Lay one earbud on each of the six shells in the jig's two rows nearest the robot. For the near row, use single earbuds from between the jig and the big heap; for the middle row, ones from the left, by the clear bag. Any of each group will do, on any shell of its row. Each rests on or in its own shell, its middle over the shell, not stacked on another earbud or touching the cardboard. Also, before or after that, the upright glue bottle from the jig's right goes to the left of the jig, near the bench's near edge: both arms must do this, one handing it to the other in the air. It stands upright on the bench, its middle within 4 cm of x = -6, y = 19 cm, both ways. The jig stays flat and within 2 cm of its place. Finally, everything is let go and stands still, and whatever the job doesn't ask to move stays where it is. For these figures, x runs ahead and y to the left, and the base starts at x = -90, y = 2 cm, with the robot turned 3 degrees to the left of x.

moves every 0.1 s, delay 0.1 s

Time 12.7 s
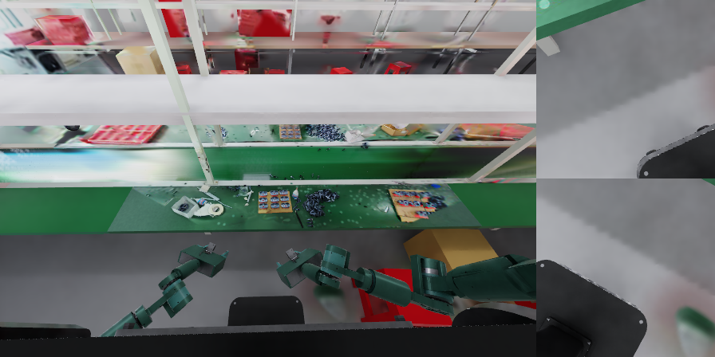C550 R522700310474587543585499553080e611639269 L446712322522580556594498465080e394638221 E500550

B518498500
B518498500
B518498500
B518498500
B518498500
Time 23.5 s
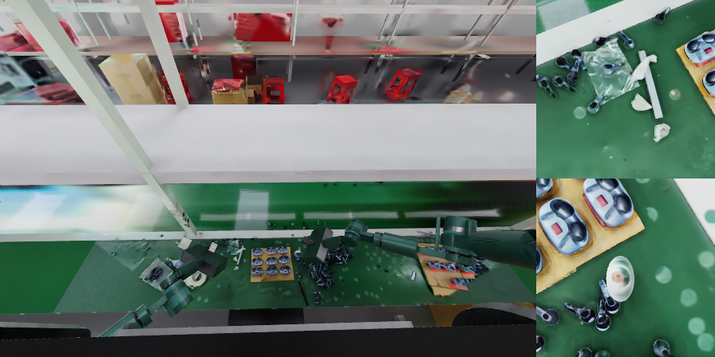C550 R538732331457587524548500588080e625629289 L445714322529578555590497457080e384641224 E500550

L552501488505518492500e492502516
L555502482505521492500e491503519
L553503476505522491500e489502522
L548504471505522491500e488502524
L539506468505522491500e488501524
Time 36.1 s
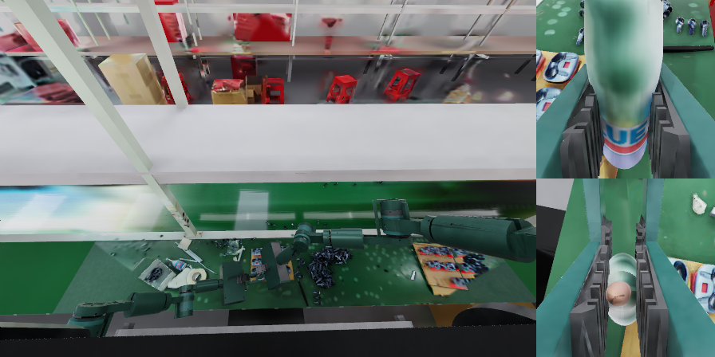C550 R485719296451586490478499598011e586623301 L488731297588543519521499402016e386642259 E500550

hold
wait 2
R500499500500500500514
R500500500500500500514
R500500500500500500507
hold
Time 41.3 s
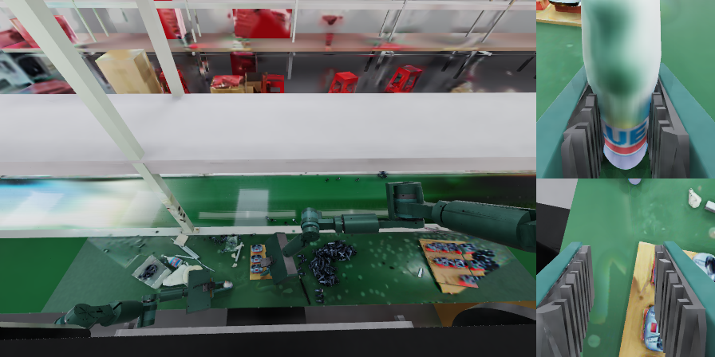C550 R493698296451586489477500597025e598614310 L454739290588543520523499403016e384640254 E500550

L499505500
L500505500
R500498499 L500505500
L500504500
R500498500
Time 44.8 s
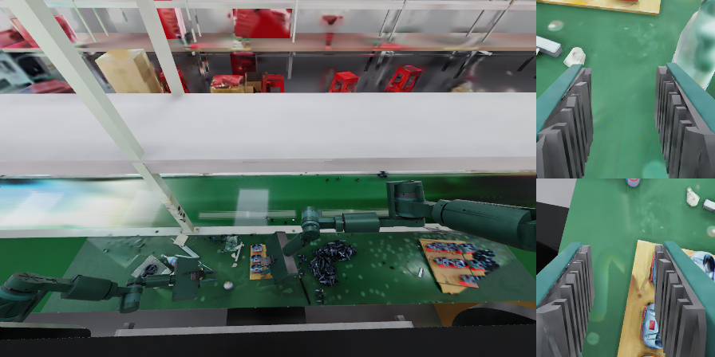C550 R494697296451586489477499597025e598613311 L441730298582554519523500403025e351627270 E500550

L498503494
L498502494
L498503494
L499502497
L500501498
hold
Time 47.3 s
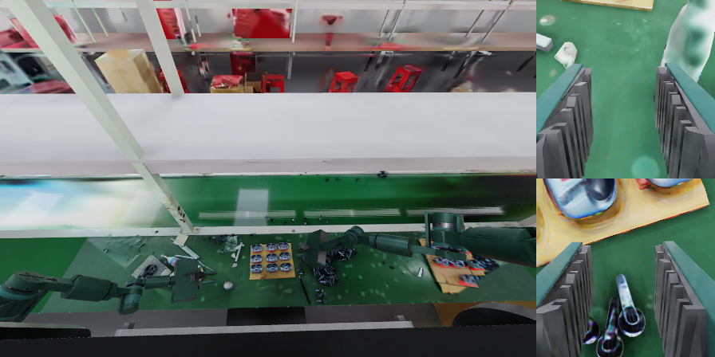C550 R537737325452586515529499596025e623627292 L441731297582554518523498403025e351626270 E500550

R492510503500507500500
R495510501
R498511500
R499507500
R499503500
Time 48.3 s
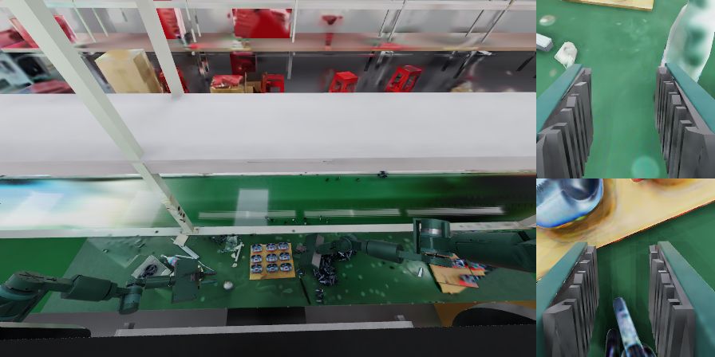C550 R535744326454587519536499593019e615630289 L441731297582554518523498403025e351626270 E500550

R500500500500500500492
R500500500500500500494
R500500500500500500495
R500500500500500500495
R500500500500500500495
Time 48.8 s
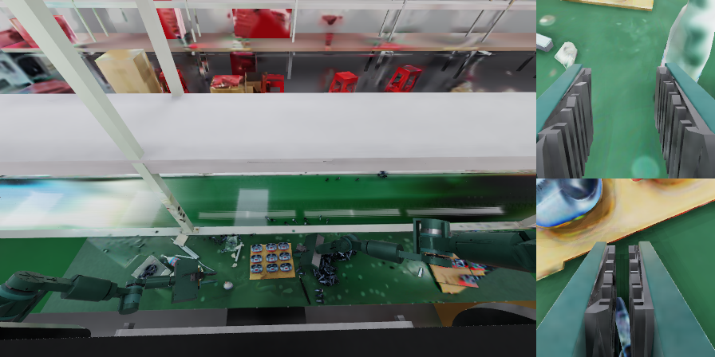C550 R535744326454587519536499593006e615630289 L441731297582554518523498403025e351626270 E500550

R500499500500500500495
R500499500500500500495
R500500500500500500495
R500494500500500500506
R500488500
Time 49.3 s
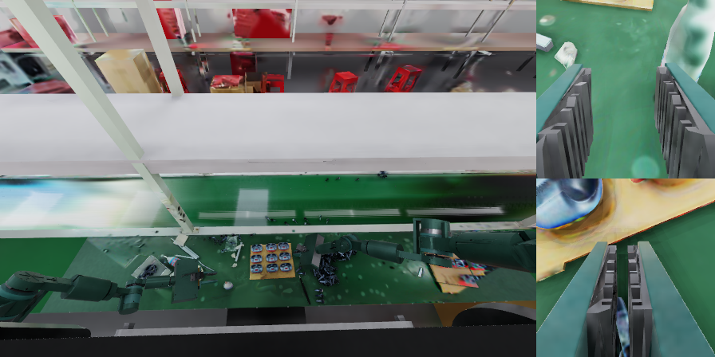C550 R535744326453586519536500593005e616630289 L441731297582554518523498403025e351626270 E500550

R500486500
R501486501
R501486500
R501486500
R501486501
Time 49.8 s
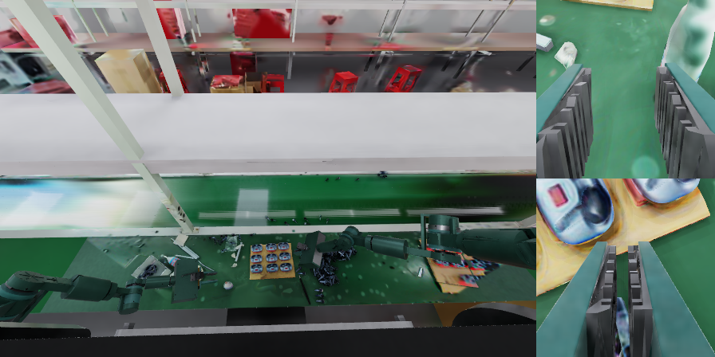C550 R534736326453586518536500593005e621628291 L441731297582554518523498403025e351626270 E500550

R500492501
hold
hold
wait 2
R492500500500499500500e494501500
R471498499501497500500e477506499
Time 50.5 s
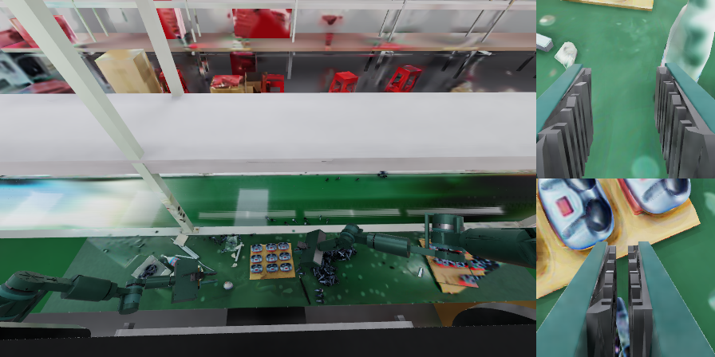C550 R534734326454587518536500593005e621627291 L441731297582554518523498403025e351626270 E500550

R445495495502494500500e457509496
R425491489501492500500e440509493
R414485482500492501500e431506490
R414482474499491501500e430500488
R422479470499491500500e435495487
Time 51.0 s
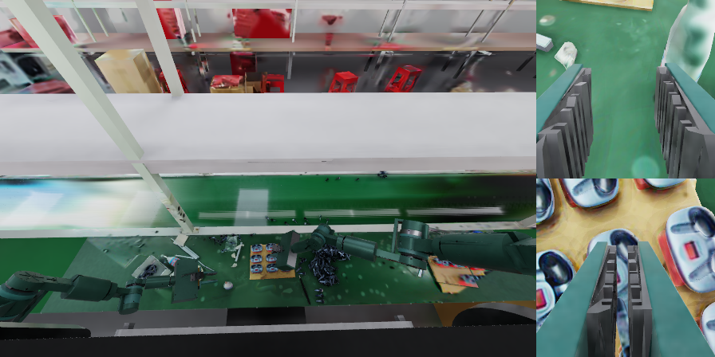C550 R501730320452586514524498597005e597631288 L441731297582554518523498403025e351626270 E500550

R438480472499493500500e449492489
R461486481499495501500e468494493
R485494492e488497497
R497498499
hold
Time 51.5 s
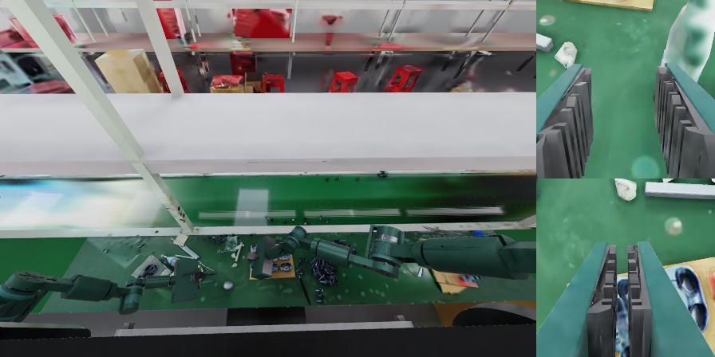C550 R479723310450586508515500599005e577628283 L441731297582554518523498403025e351626270 E500550

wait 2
R500506500
R500512500
R499513499
R498512499
R499511500
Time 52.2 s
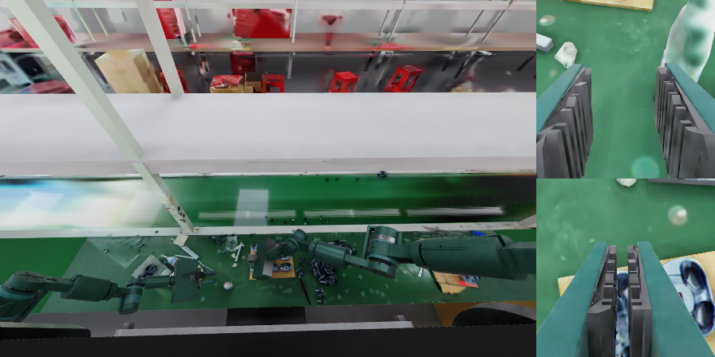C550 R479729310451587508514499599005e573627283 L441731297582554518523498403025e351626270 E500550

R498511500
R498512500
R498511499
R498509500
R498508500
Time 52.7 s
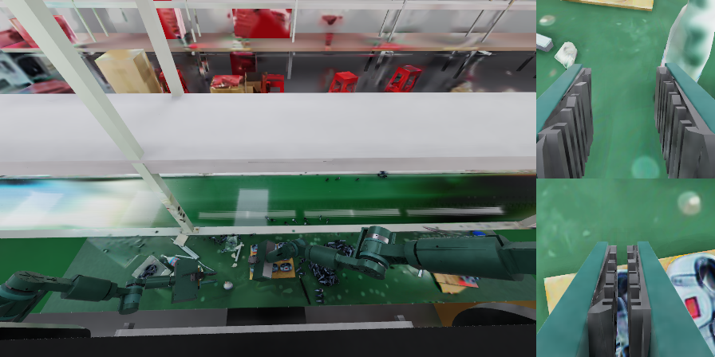C550 R479735310451587508514499599005e566624282 L441731297582554518523498403025e351627270 E500550

R499507499
R497506499
R498506500
R500506500
R499503501500500500520
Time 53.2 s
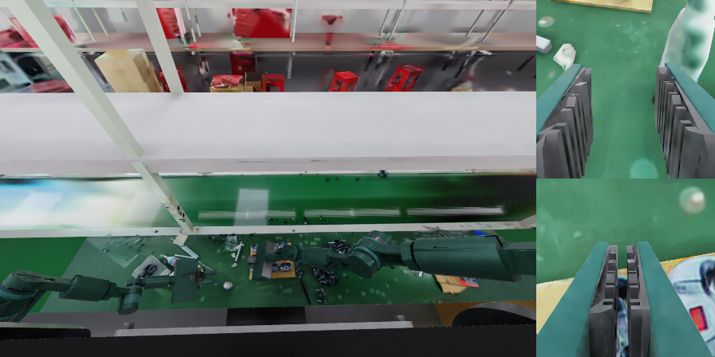C550 R478737311450586508515499599005e559620282 L441730297582554518523498403025e350626270 E500550

R500502500500500500520
R500500500500500500512
hold
hold
hold
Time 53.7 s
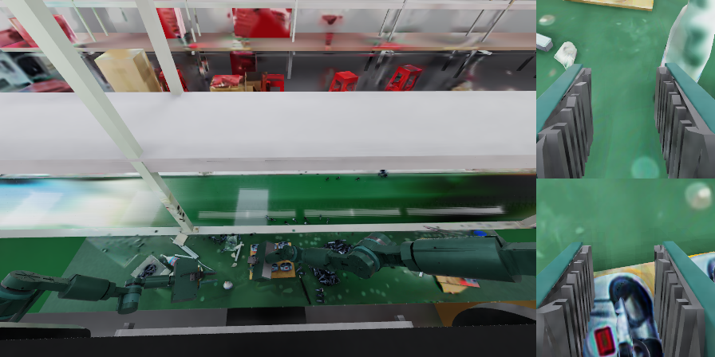C550 R481737311450587507513499599024e562619285 L444729297582554519524498403025e353625269 E500550

hold
R500495500
R500488500
R500485500
R500485500 L502498499
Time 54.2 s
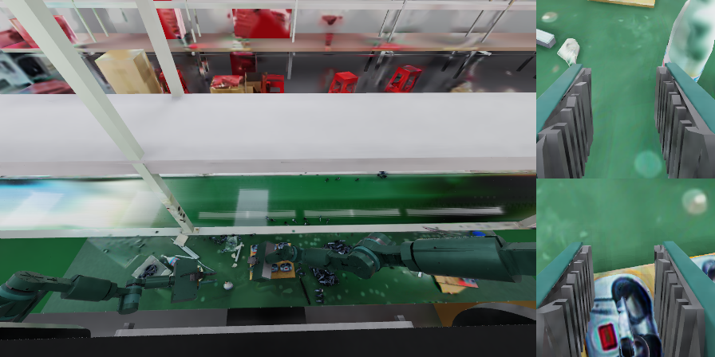C550 R478737310450586508514499599024e559620282 L440731297582555518523498403025e351626270 E500550

R500489500
R500495500 L499503500
L500504500
L500504501
L500503500
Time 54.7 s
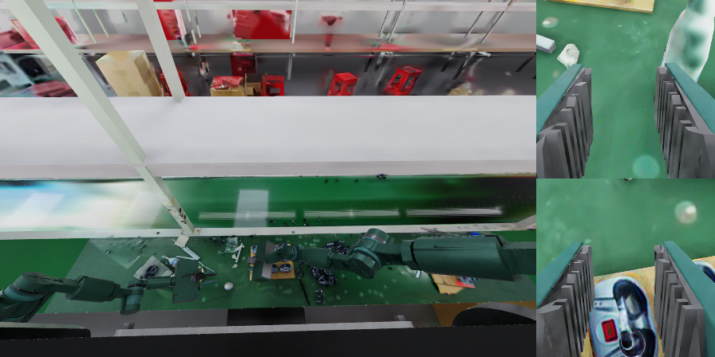C549 R480735313450586508514499599024e562618285 L442732299582555519523498403025e356626272 E500550

hold
hold
hold
hold
R499499500499501500500e500500500
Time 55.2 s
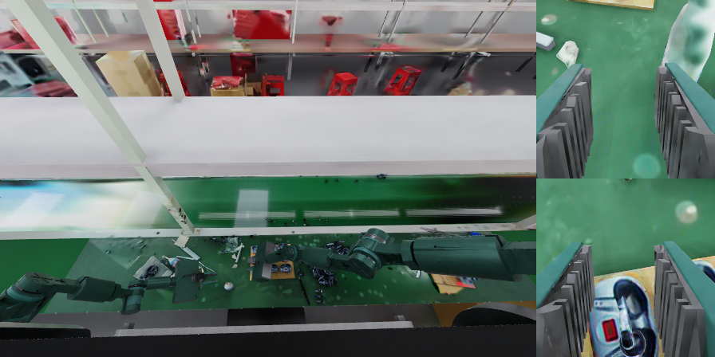C549 R480735313450586508514499599024e562619285 L442733299582555519523499403025e357627272 E500550

R499499499498502501500e504504497
R500500500498503503500e509510492
R502500501497505504500e513514488
R507501503496507505500e517517485
R514502506497508505500e520519481
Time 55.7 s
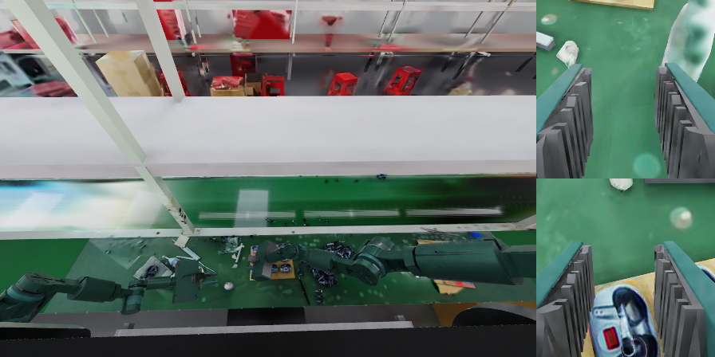C549 R480734314446584508520504598024e566623281 L442733299582555519523499403025e357627272 E500550

R523504509497509503500e523520477
R533505511498509502500e523519474
R543506513499509501500e526519471
R552507515500510499500e527517471
R560507513500510498500e527515470
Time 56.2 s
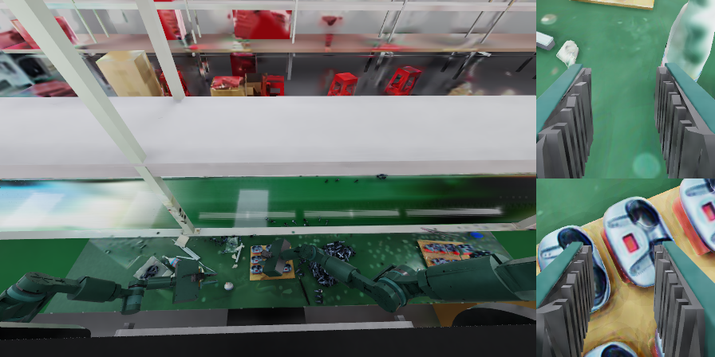C549 R496735320443581514535508593024e579633269 L442733299582555519523498403025e357627272 E500550

R566507511500508496500e526512469
R568506508501508495500e525509471
R566504506502507494500e524507472
R561503503501505494500e520505476
R552501502501504494500e516503481
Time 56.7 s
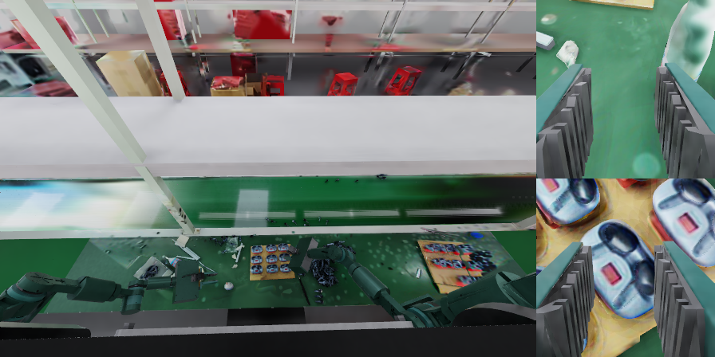C549 R528737326451584524549503587024e592639254 L442733299582555519523498403025e357627272 E500550

R540500501501504495500e513502484
R525500500501503497500e507501491
R512501500e503500496
R505501500
R504501501
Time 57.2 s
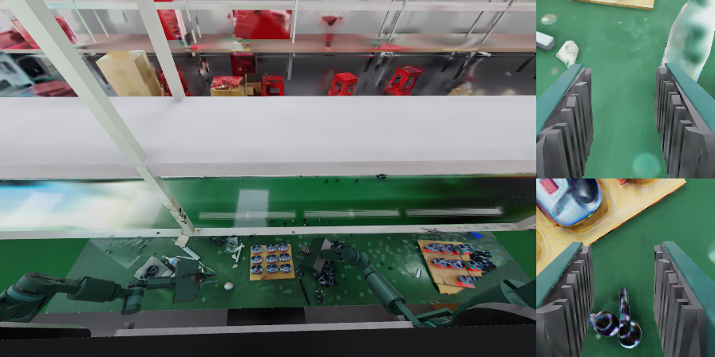C549 R541736327457586527552499585024e598640248 L442733299582555519523498403025e357627272 E500550

R504501501
R504501501
R504501501
R502500500
hold
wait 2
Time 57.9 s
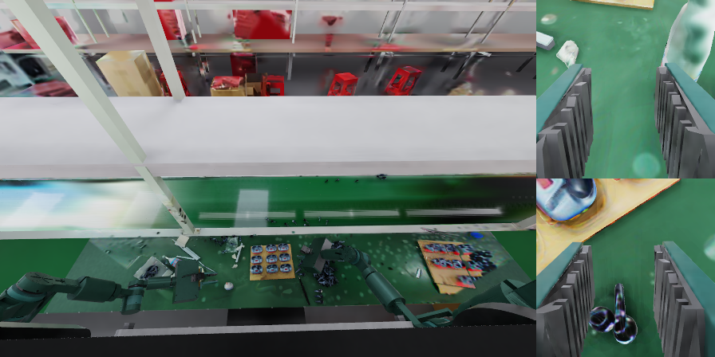C549 R542737327457586528552499585024e598640248 L442733299582555519523498403025e357627272 E500550

hold
R499506500500499500500
R496511500
R496513500499499500500
R496509502
R498509501
R499511500
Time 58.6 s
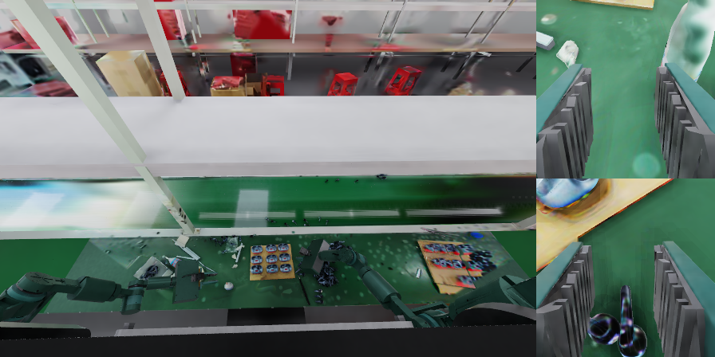C549 R541743326457587526551500586024e597640252 L442733299582555519523498403025e357627272 E500550

R500507500
R500503500
R500503500
R500502500500500500495
R500500501500500500495
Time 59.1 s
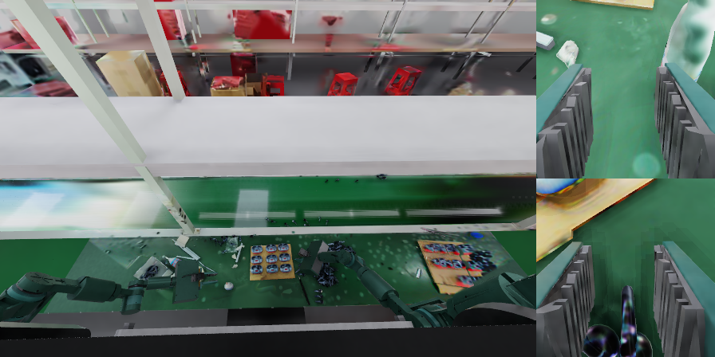C549 R541746326457587526551500586023e597639254 L442733299582555519523498403025e357627272 E500550

R500500500500499500492
R500500500500500500492
R500500500500500500492
R500499500500500500494
R500500500500500500495
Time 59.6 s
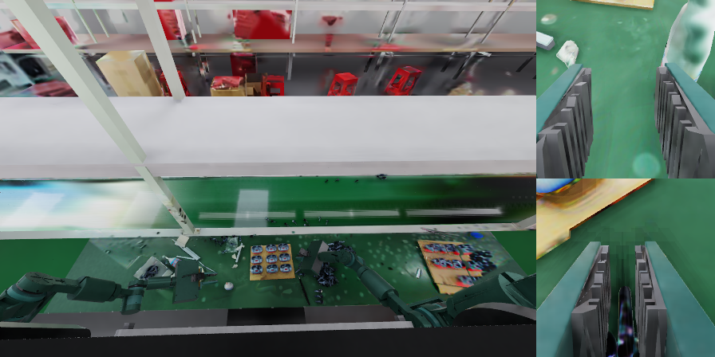C549 R541746326457587526551499586009e597639255 L442733299582555519523498403025e357627272 E500550

R500500500500500500495
R500500499500500500495
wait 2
R500500500500500500506
R500493500
R500487500
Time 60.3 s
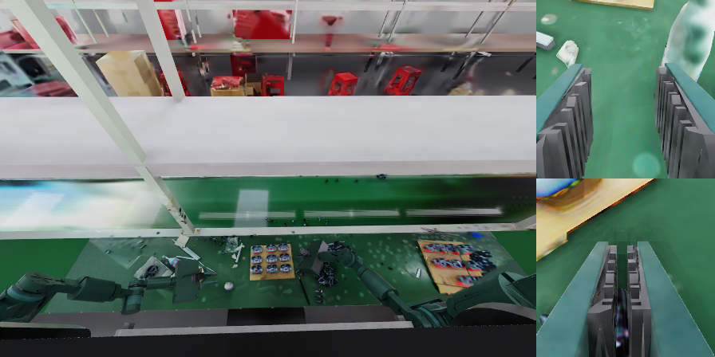C549 R541745327457586526551499586005e597639254 L442733299582555519523498403025e357627272 E500550

R500486500
R500487499
R500487500
R500487500
R500486499
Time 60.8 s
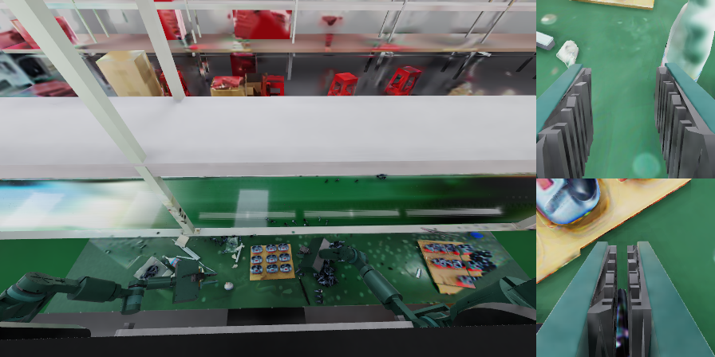C549 R541738327457586526551499586005e597640250 L442733299582555519523498403025e357627272 E500550

R500492499
hold
hold
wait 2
R489502498500497500500e493499503
R460505490499490500500e477496513
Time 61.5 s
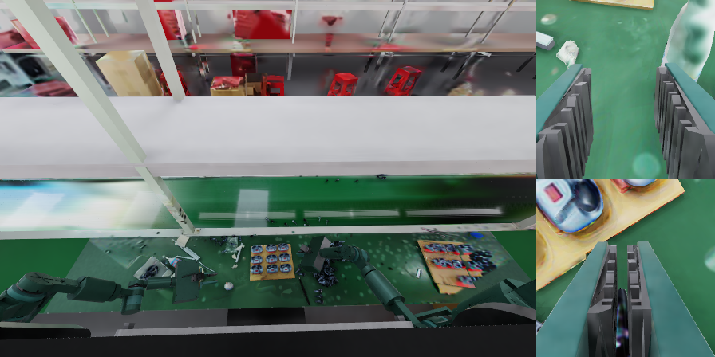C549 R540736327457587526550499586005e595639249 L442733299582555519523498403025e357627272 E500550

R428504482499482500500e461492522
R411498476500476500500e453487526
R415492474501477501500e456484524
R443490483501484501500e471488515
R477494493501494501500e488495506
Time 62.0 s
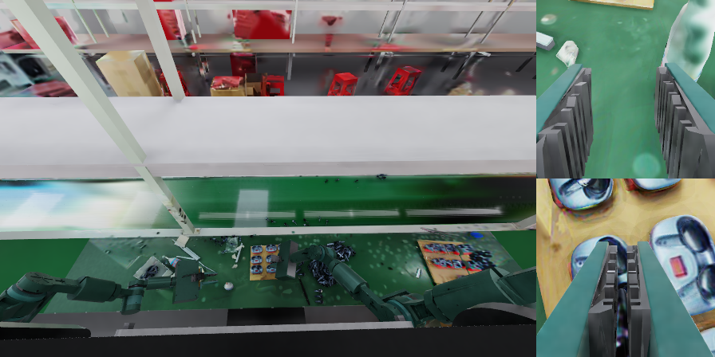C549 R504736314451587509518500598005e578635258 L442733299582555519523498403025e357627272 E500550

R496498500
hold
hold
hold
R499504500
R497509499
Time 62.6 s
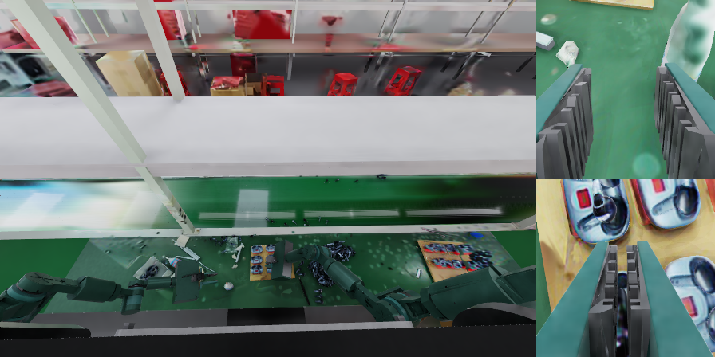C549 R501735313450586508514499599005e575633260 L442733299582555519523498403025e357627272 E500550

R497510499
R498507501e505499514
R499506500e507500514
R500507501
R500505501
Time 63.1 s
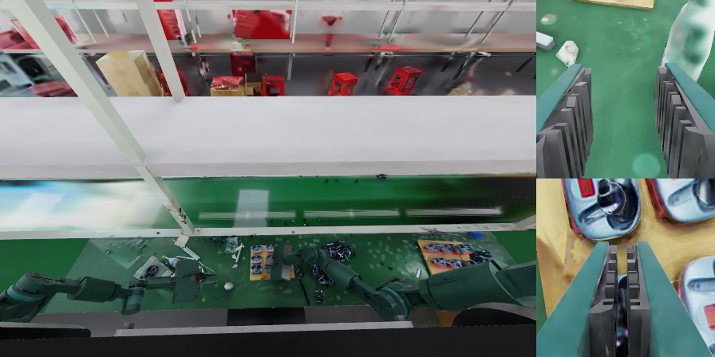C549 R500740313450586508514499599005e576633265 L442733299582555519523498403025e357627272 E500550

R500501501500500500520
R500500501500500500520
R500500500500500500513
hold
hold
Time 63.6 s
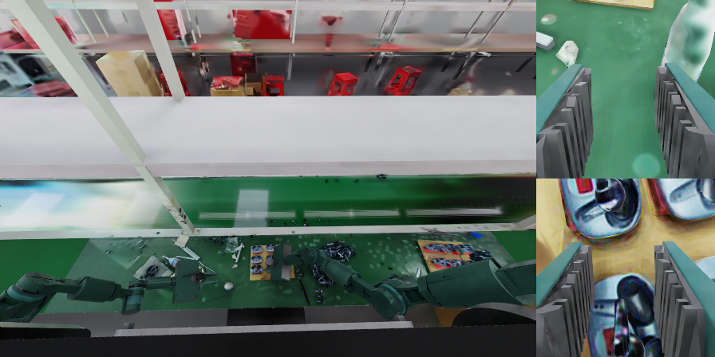C549 R500741313450586508514499599024e576633266 L442733299582555519523498403025e357627272 E500550

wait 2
R500493500
R500487500
R500486501e510504495
R500487499e512504498
R501491500
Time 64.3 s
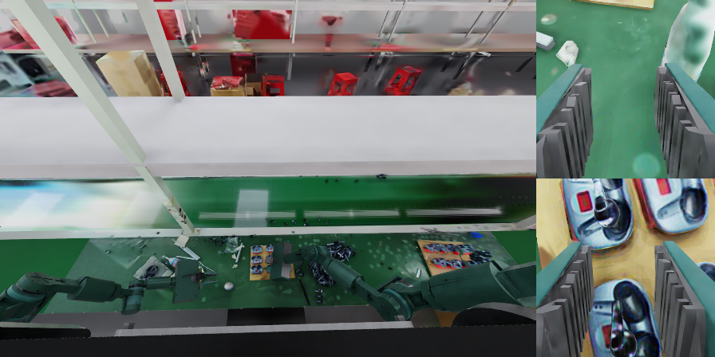C549 R499736314450586509515499599024e579634264 L442733299582555519523498403025e357627272 E500550

R501497499
hold
hold
hold
R500500500500498500500e501499504
R503500498500493500500e506500510
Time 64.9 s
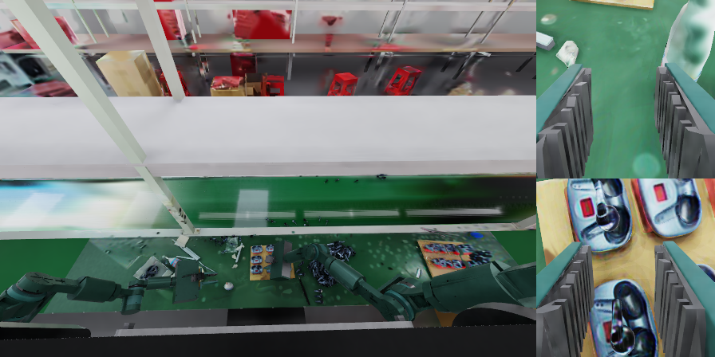C549 R500735313450586508514499599024e581635264 L442733299582555519523498403025e357627272 E500550

R509502496500487500500e514500517
R517504496500482500500e521500525
R526505496500479500500e526498531
R536506499501478499500e530496534
R546506503500479499500e532493536
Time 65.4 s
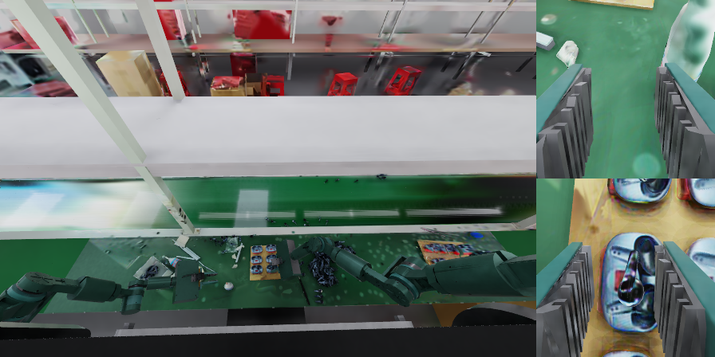C549 R509737311450586493483498599024e590634275 L442733299582555519523498403025e357627272 E500550

R554505507499480499500e533489537
R557502512500482500500e532487535
R556499514500485500500e531486530
R550497515500489499500e525486525
R540496514500493500500e519488519
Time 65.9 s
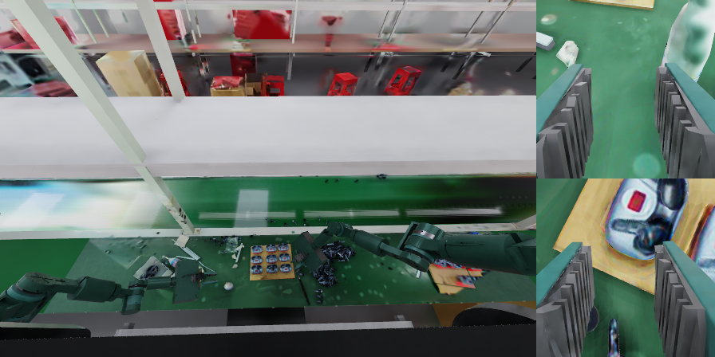C549 R536738315456587476451499587024e606629292 L442733299582555519523498403025e357627272 E500550

R524497510500496500500e511492512
R509499504e503497505
R502499501
hold
hold
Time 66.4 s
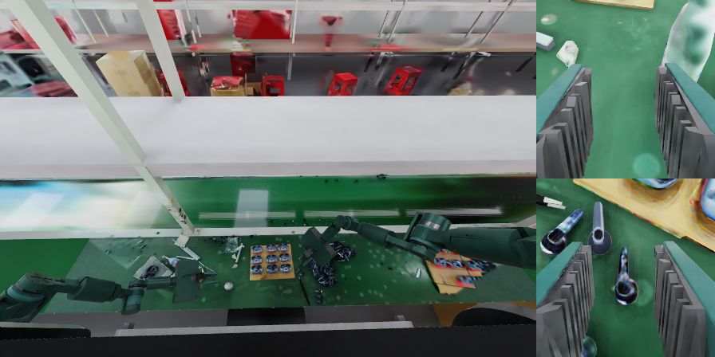C549 R544737318457587474446499584024e610626297 L442733299582555519523498403025e357627272 E500550

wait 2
R500506501500502500500
R499512501500504500500
R498513500500505500500
R498510500500504500500
R498509500
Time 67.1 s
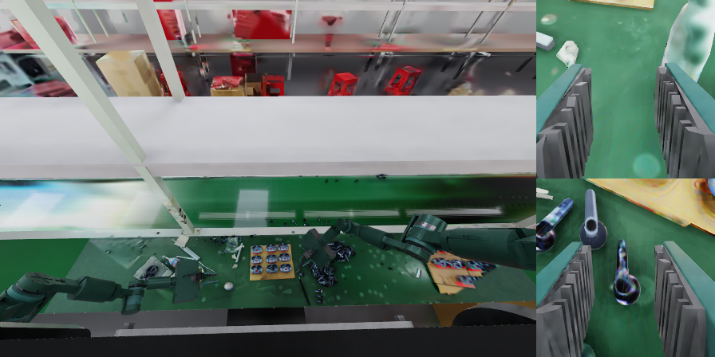C549 R545742319456587476451499587024e606626297 L442733299582555519523498403025e357627272 E500550

R499511500
R498506501
R498502501
R500503501
R499502500500500500495
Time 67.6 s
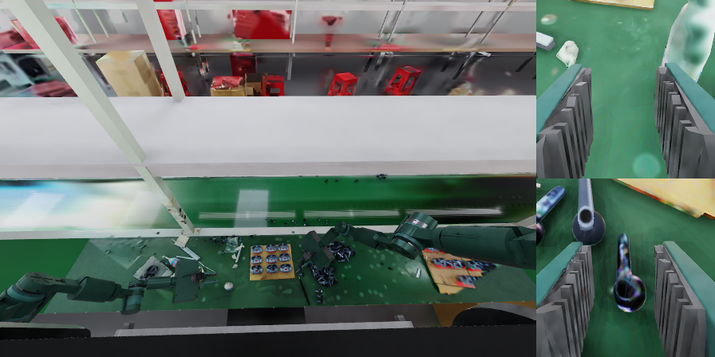C549 R545746318456587476452499588024e599625299 L442733299582555519523498403025e357627272 E500550

R498500501500500500495
R500499501500500500492
R500499500500500500492
R500500500500500500492
R500500500500500500494e496498502
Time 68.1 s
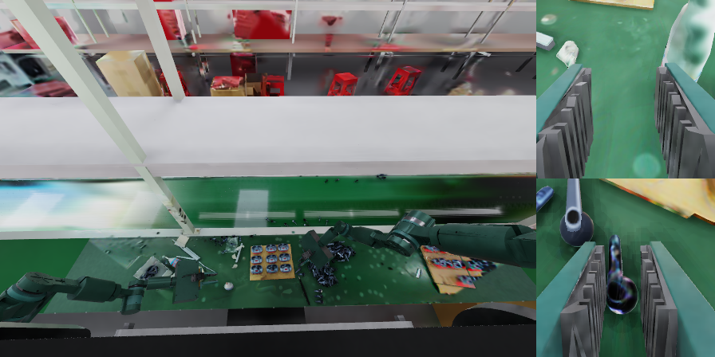C549 R544746319456587477452499588013e596623300 L442733299582555519523498403025e357627272 E500550

R499499500500500500495
R500500500500500500495
R500500500500500500495
R500499500500500500506
R500494500
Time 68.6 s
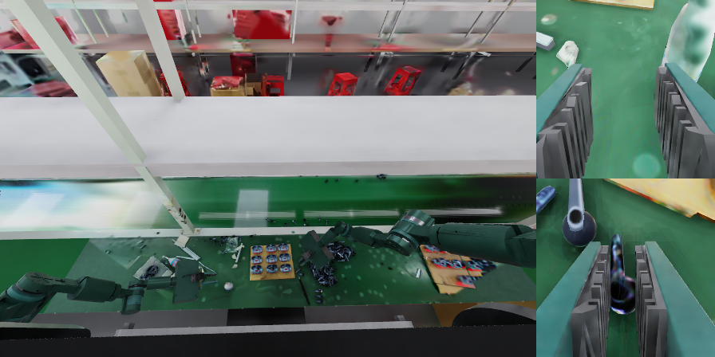C549 R544746319456587477452499588011e597623300 L442733299582555519523498403025e357627272 E500550

R500488500
R502486500
R503487499
R502487499
R501487499
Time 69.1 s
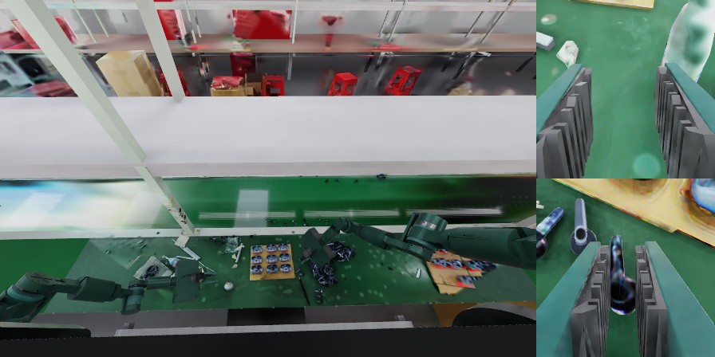C549 R543739320456587477452499588011e609626297 L442733299582555519523498403025e357627272 E500550

R501487499
R501493499
R501498499
hold
hold
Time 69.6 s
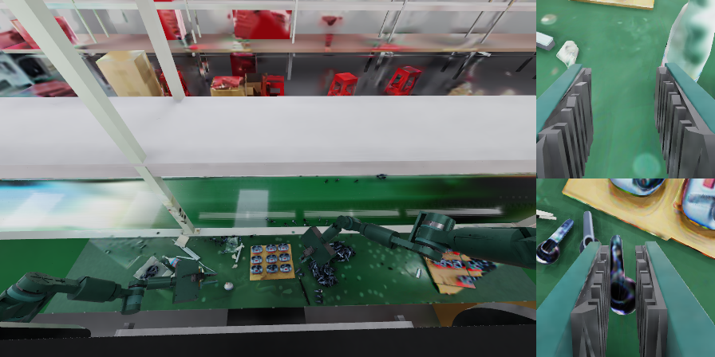C549 R543735319456587477452499588011e614626296 L442733299582555519523498403025e357627272 E500550

hold
R494501495499502501500e498503495
R478501488499506501500e493510484
R463500483499511501500e487516472
R458499485500515501500e483519463
R466498491500517500500e483518461
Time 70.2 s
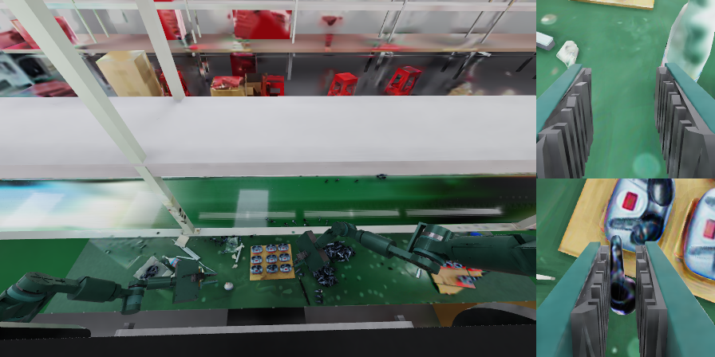C549 R533735314452586482464500593011e611630289 L442733299582555519523498403025e357627272 E500550

R476498497500516499500e485513466
R487499500501511499500e490508477
R496500498500504500500e497503490
hold
hold
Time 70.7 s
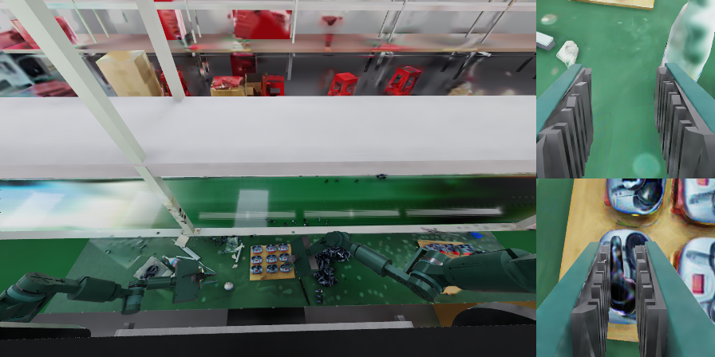C549 R524735313450587492483499598011e605636276 L442733299582555519523498403025e357627272 E500550

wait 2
R498504500
R498509501
R498510500
R497507501
R498506500
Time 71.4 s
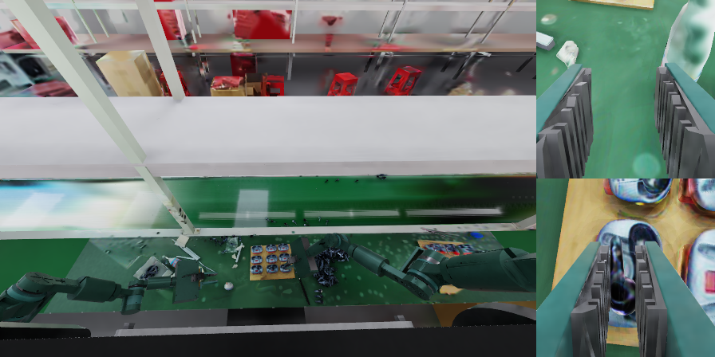C549 R524739313451587491482500598011e603636277 L442733299582555519523498403025e357627272 E500550

R499506500
R499505500
R499502501500500500514
R500500500500500500514
R500499500500500500508
